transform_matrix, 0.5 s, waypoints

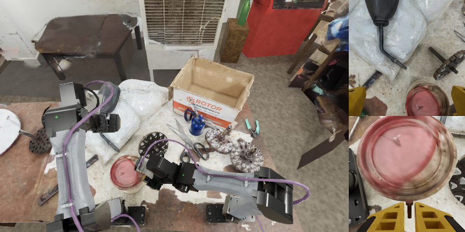R 134 121 138, 22 65 -73, 93 -36 -4, 7. L 275 272 323, 49 -1 -87, -1 -100 1, 93. Camera -83 20 899, 56 -2 -83, -2 -100 1
right matrix: 0.283 0.933 0.221 0.134 0.669 -0.357 0.652 0.121 0.688 -0.037 -0.725 0.138; gripper: 0.007
left matrix: 0.874 -0.008 0.487 0.275 -0.001 -1.000 -0.015 0.272 0.487 0.012 -0.873 0.323; gripper: 0.093

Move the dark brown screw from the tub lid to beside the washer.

right matrix: 0.253 0.925 0.284 0.136 0.580 -0.380 0.720 0.069 0.774 -0.018 -0.633 0.148; gripper: 0.000
left matrix: 0.873 -0.008 0.487 0.275 -0.001 -1.000 -0.015 0.272 0.487 0.012 -0.873 0.323
